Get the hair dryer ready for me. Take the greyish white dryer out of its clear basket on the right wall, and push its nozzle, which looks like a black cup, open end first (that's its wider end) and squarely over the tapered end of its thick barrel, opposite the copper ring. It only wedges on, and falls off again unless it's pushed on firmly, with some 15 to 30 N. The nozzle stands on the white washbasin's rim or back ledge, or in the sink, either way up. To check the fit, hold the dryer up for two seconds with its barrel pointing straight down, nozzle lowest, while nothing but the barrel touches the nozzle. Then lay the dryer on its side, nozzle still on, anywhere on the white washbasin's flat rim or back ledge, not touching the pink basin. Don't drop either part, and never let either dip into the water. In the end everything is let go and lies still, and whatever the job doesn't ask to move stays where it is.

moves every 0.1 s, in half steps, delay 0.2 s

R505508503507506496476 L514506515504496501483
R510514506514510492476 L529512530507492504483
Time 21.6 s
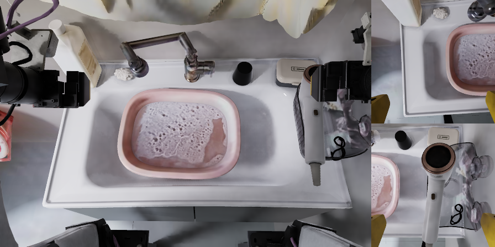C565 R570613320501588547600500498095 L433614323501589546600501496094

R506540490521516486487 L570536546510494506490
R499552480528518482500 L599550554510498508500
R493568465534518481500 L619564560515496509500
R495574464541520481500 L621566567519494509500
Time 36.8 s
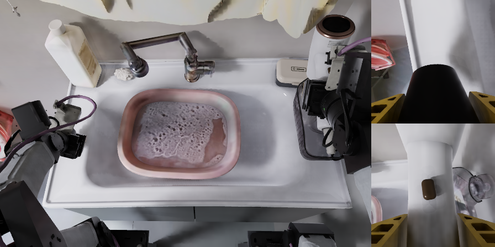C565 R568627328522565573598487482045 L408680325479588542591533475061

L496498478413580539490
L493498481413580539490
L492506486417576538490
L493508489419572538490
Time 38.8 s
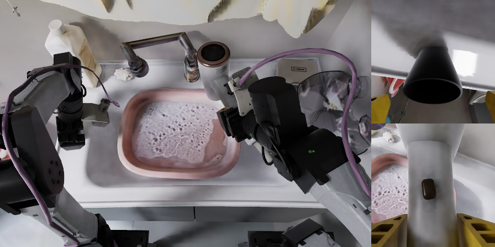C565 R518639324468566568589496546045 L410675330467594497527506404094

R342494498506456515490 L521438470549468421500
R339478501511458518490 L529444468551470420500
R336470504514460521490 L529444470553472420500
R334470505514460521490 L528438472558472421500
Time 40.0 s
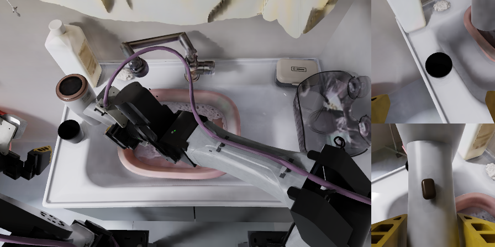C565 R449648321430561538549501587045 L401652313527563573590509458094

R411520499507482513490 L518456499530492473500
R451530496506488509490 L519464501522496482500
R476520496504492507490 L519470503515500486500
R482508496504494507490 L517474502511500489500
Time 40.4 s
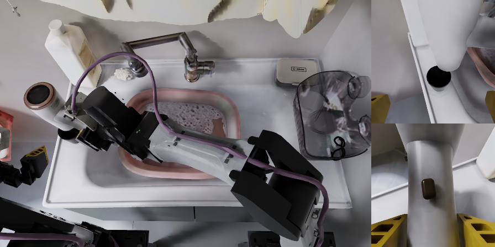C565 R432653321426558533541501591045 L401648310528547584595502468094

R486506495503494505490 L515476500510500489500
R488510493501494504490 L515476500510500489500
R490514492501494504490 L513480501508500492500
R490512492501494504490 L508484500505500495500
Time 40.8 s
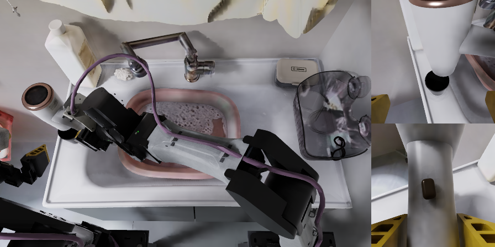C565 R431654322424557533540500592045 L402647311529543585595501468094

R490514492 L504490501
R492514494
R496508493
R498502494
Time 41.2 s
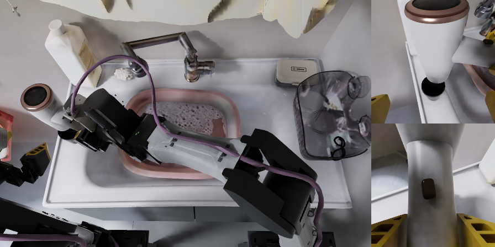C565 R430654322423555532539500592045 L404644311530540587595498468094

R499498496
R498494499
R501496502
hold
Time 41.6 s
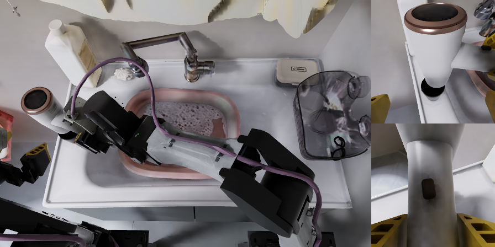C565 R430656321423555531537500593045 L404644311530540587595498468094

hold
hold
hold
hold
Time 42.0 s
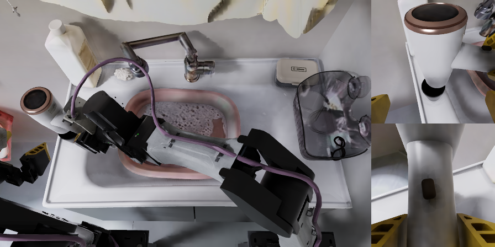C565 R430656321423555531537500593045 L404644311530540587595498468094

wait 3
R492510510
R484524519502500501490
R484534519
R487536514
R490528509
R494520508
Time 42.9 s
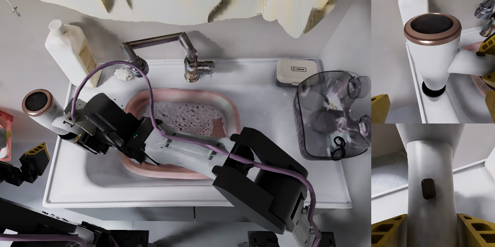C565 R429660321423556531537500593045 L403644311530540587595499468094

R496520507
R500530506
R501536504
R503538503
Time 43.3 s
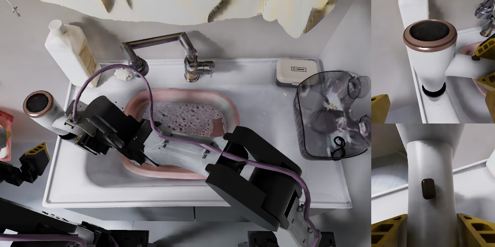C565 R428662322422554531537500593045 L403644311530540587595499468094

R502534501
R501528504
R501520504
R501516504
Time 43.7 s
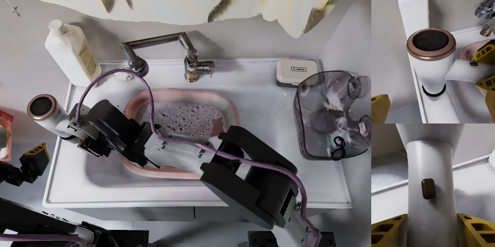C565 R428666322422554531537500593045 L403644311530540587595499468094

R501514504
R503514503
R502514501
R502516501
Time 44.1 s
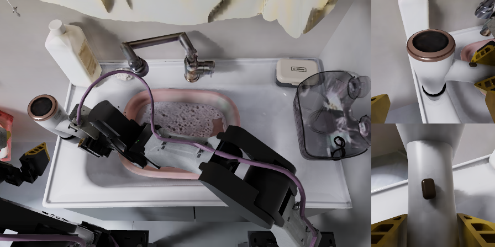C565 R428666322422554531537500593045 L403644311530540587595499468094

R502516501
R502512501
R502506499
hold
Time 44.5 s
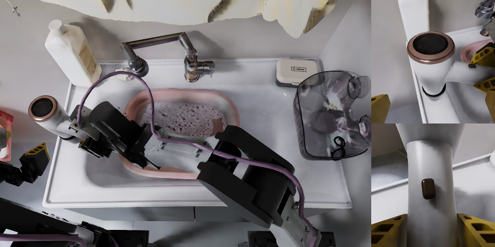C565 R428668322422554531537500593045 L403644311530540587595499468094

hold
hold
R500498500 L488498518504496501500
R500500500 L478496535509494502500
L483500554513494503500
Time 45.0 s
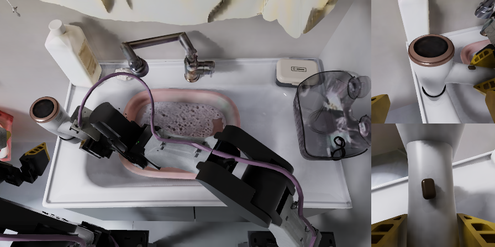C565 R428668322422555531537500593045 L403644311530540587595499468094

L499508566515496500500
L513514573515496496500
L514512577515496496500
L516514576514498496500
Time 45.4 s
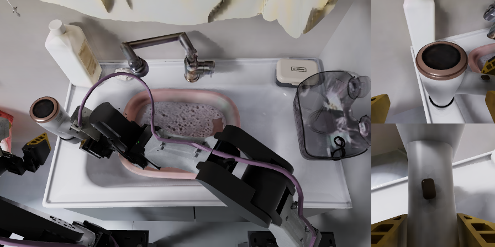C565 R428668322422555531537500593045 L403645318528538588595501469094

L517518574512498497500
L515520558508498498500
L510524545505496497500
L499518527504494499492
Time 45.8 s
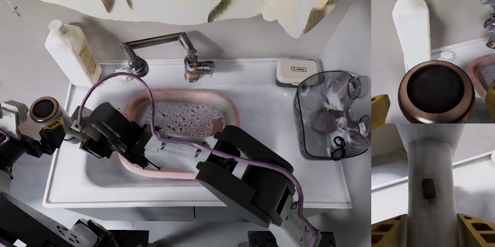C565 R428668322422554531537500593045 L409648329532532589594500466094

L496514516502494501492
L494510508502496501495
L497512503
L500516500
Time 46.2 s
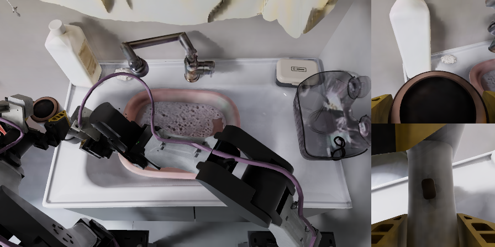C565 R428668322422554531537500593045 L409649334531530590595499468087

L502518499
L502514499498500501460
L500508500498500501460
L499502502501500502460
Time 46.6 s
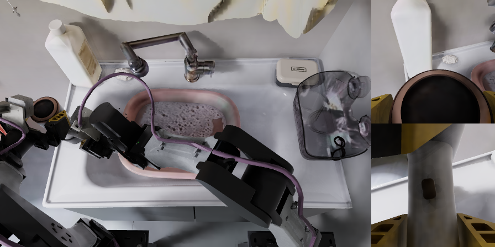C565 R428668322422554531537500593045 L409650334531530590595499468079

L498502501501500502460
L498502501501500502460
R499500498500500500534
R500500500500500500534
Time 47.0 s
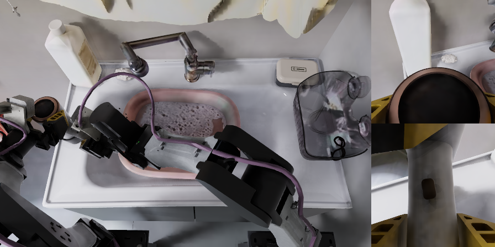C565 R428668322422554531537500593045 L410650334531530590595498468071

R500500500500500500530
R511522495495500489500 L502486501
R516532492492502486500 L502484501
R516532492492502486500 L502484501
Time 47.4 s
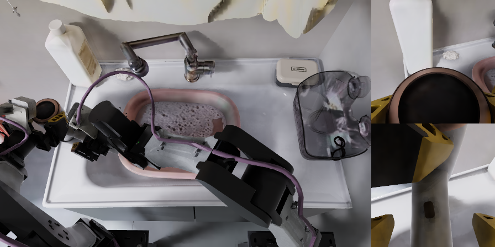C565 R426664323418548532536499593078 L409653334530532590595498469071

R516530492492502486500 L502484501
R539520483492502484500 L502494501
R561506472492500484500 L502504501
R596466458492500486500 L508540490489498490490
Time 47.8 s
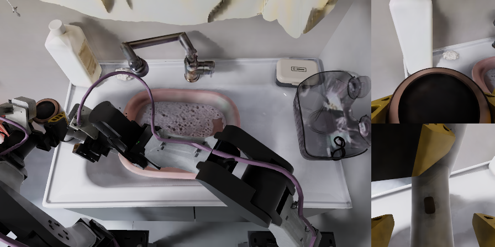C565 R427666322420551531536499593078 L409653334530532590595499469071

R621430449493500489500 L515576479475494482490
R627398454497500497500 L525612462455490471490
R623386455501500502500 L535648445438486461490
R596420462500500500500 L542668433428484455490
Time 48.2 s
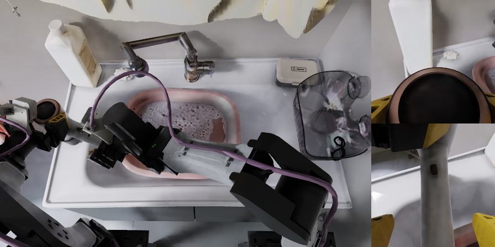C565 R441659316423556530536500593078 L409653334530531590595500469071

R574460468497498497500 L553686418418482449490
R544510478494498491500 L553680418419482451490
R527540487490498486500 L551678420419482451490
R516546490491498488500 L549674421419482451490
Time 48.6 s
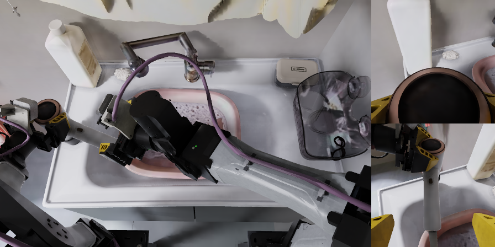C565 R454637312419548534537498593078 L409653334530531590595500468071

R511538493491498490500 L549674421419480451490
R509532496494500493500 L533628446443484463490
R507530496494500493500 L517580471464488474490
R507526496494500493500 L509542485481494484490
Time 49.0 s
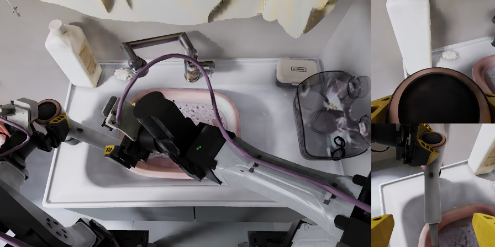C565 R456639311420551532537498593078 L409653334531531590595501468071

R504518499 L501512498496498491490
R500512500 L502474499498498492490
R500508500 L504436501500500492490
R498508501 L501418502500500494490
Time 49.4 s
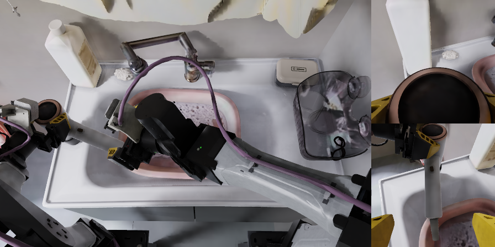C565 R457641310421553531537499593078 L409653334530531590595501468071

R498508501 L495406505504498499490
R498506501 L495432505
L500464500
L502486499497500495490
